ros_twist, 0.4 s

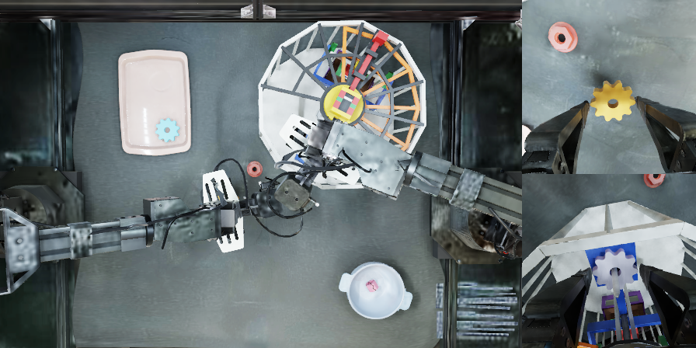R 136 -110 129, -4 1 -100, 58 82 -1, 52. L 24 64 46, 3 -9 -100, -97 -25 0, 53. Camera 113 0 897, -3 -1 -100, 0 -100 1

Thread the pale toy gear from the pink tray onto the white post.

right_twist: {linear: {x: 0.000, y: 0.000, z: 0.000}, angular: {x: 0.00, y: 0.00, z: 0.00}}
right_gripper: {position: 0.040}
left_twist: {linear: {x: -0.015, y: -0.051, z: -0.027}, angular: {x: -0.01, y: -0.01, z: -0.05}}
left_gripper: {position: 0.040}
